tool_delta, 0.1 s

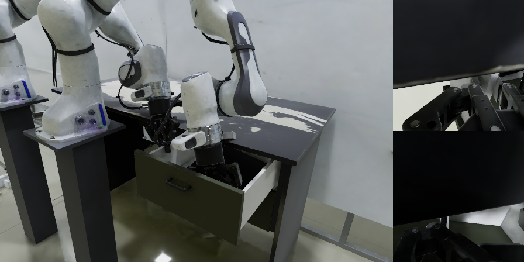R 69 455 592, 20 96 -21, 93 -25 -27, 86. L -94 396 784, 15 91 -40, 82 -34 -46, 20. Camera 665, 1 39 92, 100 -3 0

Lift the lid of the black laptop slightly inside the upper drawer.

R520500498500503499501 L471499507500498499480
